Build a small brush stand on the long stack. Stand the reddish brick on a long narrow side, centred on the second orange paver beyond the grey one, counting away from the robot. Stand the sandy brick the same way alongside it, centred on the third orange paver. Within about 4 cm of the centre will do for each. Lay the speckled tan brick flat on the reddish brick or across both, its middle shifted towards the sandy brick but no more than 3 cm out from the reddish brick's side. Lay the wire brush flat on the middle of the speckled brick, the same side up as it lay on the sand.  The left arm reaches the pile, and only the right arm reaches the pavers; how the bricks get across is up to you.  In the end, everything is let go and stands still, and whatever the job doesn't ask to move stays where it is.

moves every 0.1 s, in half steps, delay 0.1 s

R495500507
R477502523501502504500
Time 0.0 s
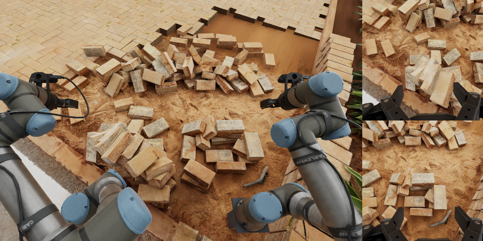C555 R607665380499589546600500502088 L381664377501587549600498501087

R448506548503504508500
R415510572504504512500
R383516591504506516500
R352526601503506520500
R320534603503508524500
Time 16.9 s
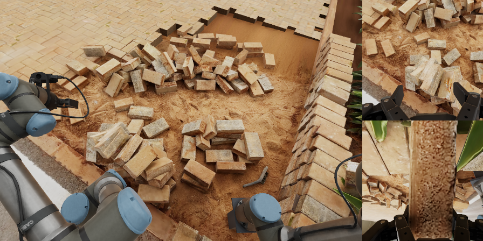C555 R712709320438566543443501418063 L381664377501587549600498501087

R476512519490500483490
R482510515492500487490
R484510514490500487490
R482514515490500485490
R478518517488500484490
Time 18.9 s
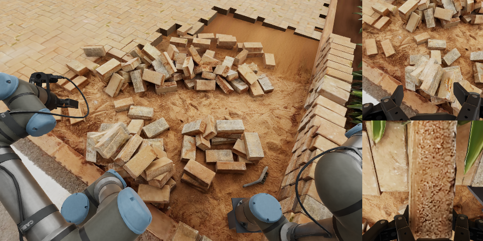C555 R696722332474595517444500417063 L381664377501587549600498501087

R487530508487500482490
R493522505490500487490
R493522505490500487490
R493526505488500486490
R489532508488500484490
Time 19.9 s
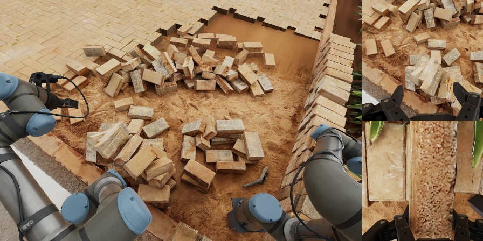C555 R690734336498600499444498417063 L381664377501587549600498501087

R496518503493500491490
R498516502495500491490
R500510502495500493490
R500508502
R502506500
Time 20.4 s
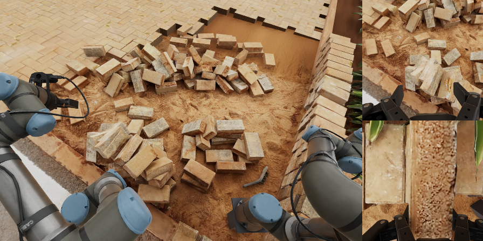C555 R689736336504600495444498417063 L381664377501587549600498501087

R502506500500500498517
R504504499500500498517
R504504499498500498517
R502502500498500500512
hold
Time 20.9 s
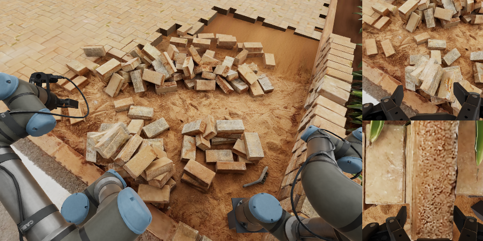C555 R689737336504600495444498417079 L381664377501587549600498501087

hold
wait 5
R500488500
R500476500
R500452500500500500508
R500434500500500500508
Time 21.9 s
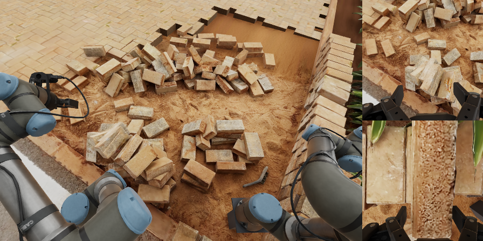C555 R689734336504600494444498417080 L381664377501587549600498501087

R500416500502500498508
R500408500
R500414500
R500424500
R498456500
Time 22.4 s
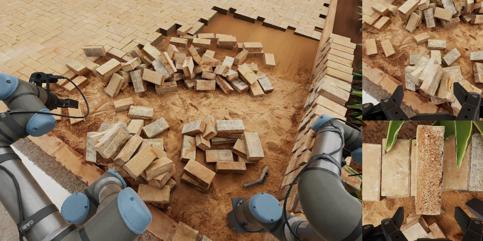C555 R689715336505600495444499417088 L381664377501587549600498501087

R498480500
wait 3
R497502506500498502500
R494502529500494502500
R487504564500486502500
R476504604502480500500
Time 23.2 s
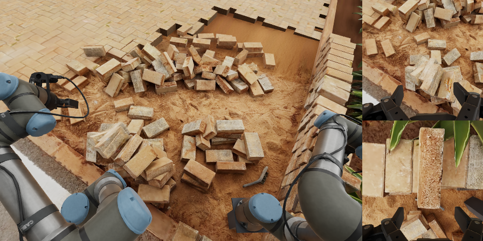C555 R688712341505600495447498415088 L381664377501587549600498501087

R458506637504474501500
R438508664506468503500
R415512687506464503500
R385518706506458503500
R350522716507454505500
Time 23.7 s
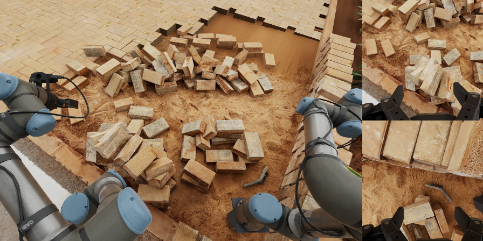C555 R673715379504600501471502404088 L381664377501587549600498501087

R312526718507450505500
R273530713505448507500
R345522632503468504500
R323526619503466506500
R271534622505458505500
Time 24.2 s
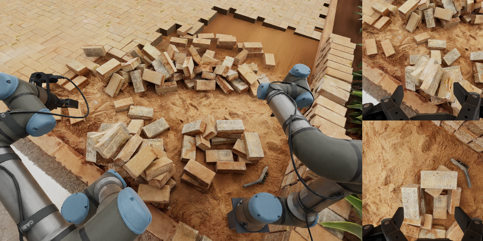C555 R635720417499600504502504400088 L381664377501587549600498501087

R294528605503462506500
R281532581503464506500
R231540567501458508500
R262536557503462506500
R259538527501464506500
